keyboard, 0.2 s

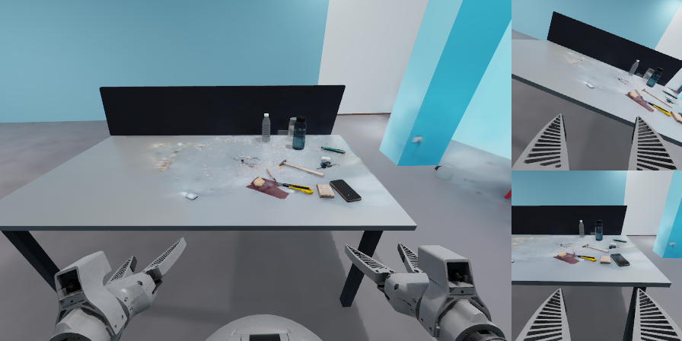R 285 423 334, -1 37 93, 100 0 1, 119. L -239 419 326, -2 37 93, 94 -32 14, 119. Base. Camera 607, 0 51 86, 100 1 0

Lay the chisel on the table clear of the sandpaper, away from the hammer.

R> x1 L> x1 B 10 3 -0.1
